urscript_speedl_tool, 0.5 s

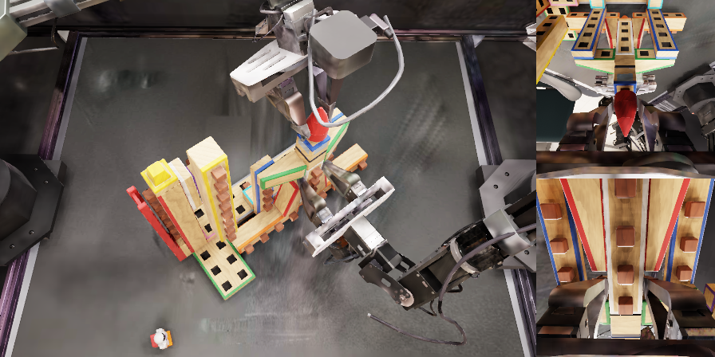R 60 567 275, -61 -2 79, -79 -1 -61, 31. L 59 447 279, 30 87 -39, 80 0 61, 30. Camera 729, 0 91 41, 100 0 0

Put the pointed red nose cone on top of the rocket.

speedl(in_tool([0.000, 0.000, 0.000, 0.00, 0.00, 0.00]), a=5) # right
rq_move(255) # right
speedl(in_tool([0.005, -0.001, 0.011, 0.00, 0.00, 0.00]), a=5) # left
rq_move(255) # left
